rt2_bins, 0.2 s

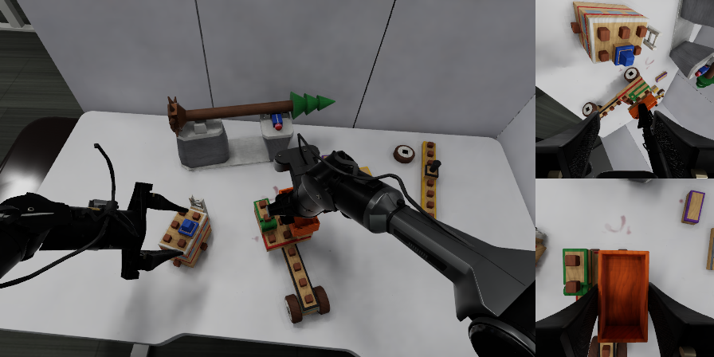R 346 -34 127, 31 15 -94, 39 -92 -2, 52. L 245 171 186, 39 -61 -69, 86 -3 51, 65. Camera 13 -10 697, 57 6 -82, 11 -99 0

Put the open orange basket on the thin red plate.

0 128 128 128 128 128 128 228 128 128 128 128 128 128 88
